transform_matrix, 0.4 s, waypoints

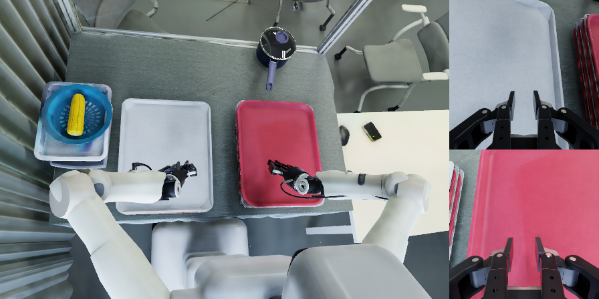R 401 -208 113, 58 26 -77, -2 -94 -33, 29. L 399 137 111, 56 -29 -77, -1 -94 34, 30. Camera 151 201 1140, 28 -20 -94, -5 -98 19
right matrix: 0.813 -0.022 0.582 0.401 -0.211 -0.942 0.260 -0.208 0.543 -0.335 -0.770 0.113; gripper: 0.029
left matrix: 0.826 -0.015 0.564 0.399 0.182 -0.939 -0.292 0.137 0.534 0.344 -0.773 0.111; gripper: 0.030

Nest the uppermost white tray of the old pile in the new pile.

right matrix: 0.815 -0.012 0.579 0.398 -0.207 -0.940 0.271 -0.052 0.541 -0.341 -0.769 0.113; gripper: 0.030
left matrix: 0.823 -0.010 0.568 0.400 0.186 -0.940 -0.286 0.292 0.536 0.341 -0.772 0.113
